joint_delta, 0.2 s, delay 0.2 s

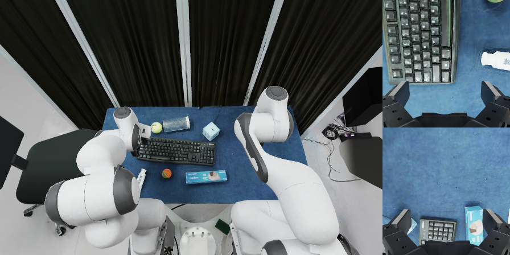R joints 0 -42 0 -152 -1 113 45, 337 -250 317, 4 -1 -100, -100 -1 -4, 85. L joints 3 -16 7 -161 3 144 57, 364 306 141, 0 0 -100, -100 10 0, 85. Camera -135 5 1228, 49 3 -87, 1 -100 -2

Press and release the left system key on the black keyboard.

done
